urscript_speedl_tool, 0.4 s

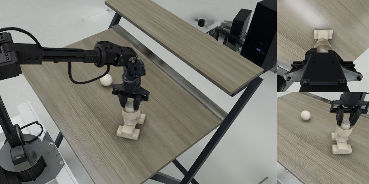R -21 556 500, 0 100 0, 96 -1 -27, 28. Camera 657, 0 72 70, 100 0 0

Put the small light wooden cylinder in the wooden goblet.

speedl(in_tool([0.001, -0.001, 0.000, -0.02, 0.02, 0.00]), a=5)
rq_move(255)
